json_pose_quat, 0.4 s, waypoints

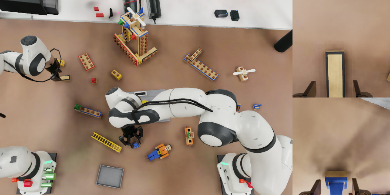R 115 14 23, -57 -30 -77, 47 -88 0, 51. L 530 501 49, 0 0 -100, 99 13 0, 58. Camera -12 -4 1117, 35 -4 -93, 0 -100 4
{"right": {"position": [0.115, 0.014, 0.023], "rotation": [0.081, 0.912, 0.229, -0.330], "gripper": 0.051}, "left": {"position": [0.530, 0.501, 0.049], "rotation": [0.001, 0.661, 0.750, 0.000], "gripper": 0.058}}

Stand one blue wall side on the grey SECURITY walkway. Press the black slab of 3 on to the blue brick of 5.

{"right": {"position": [0.157, -0.011, 0.065], "rotation": [0.048, 0.948, 0.135, -0.285]}, "left": {"rotation": [0.004, 0.665, 0.746, -0.004]}}
